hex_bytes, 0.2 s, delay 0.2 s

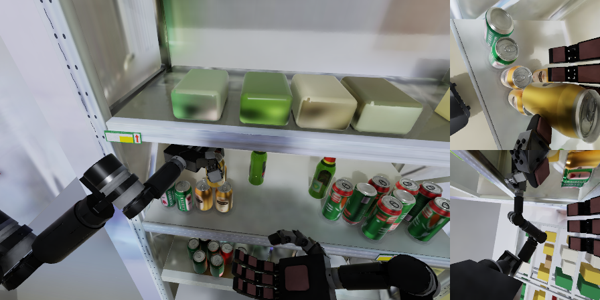R 106 552 308, -52 -1 85, -81 33 -49, 84, tips -30 89 163, -4 178 201, -5 203 177, -4 221 147. L -33 487 549, 91 39 15, 28 -29 -92, 47, tips -27 -96 160, -15 -164 175, -36 -164 135, -35 -181 106. Base. Camera 685, 1 59 81, 100 -1 0

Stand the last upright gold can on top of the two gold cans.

8008008008008008004858008008008008008008008008008008008007F580A826800800800A11800800800800800800800800800800800800800800800
